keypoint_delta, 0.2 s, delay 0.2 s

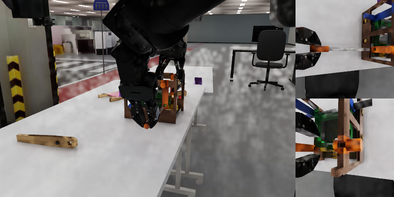R 72 205 881, -16 95 -25, 94 7 -34, 42. L -1 244 641, 16 87 46, 95 -1 -31, 16. Camera 318, 0 27 96, 100 0 0

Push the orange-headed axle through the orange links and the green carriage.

R495506500503501504504501507 L500500500485500504515500495
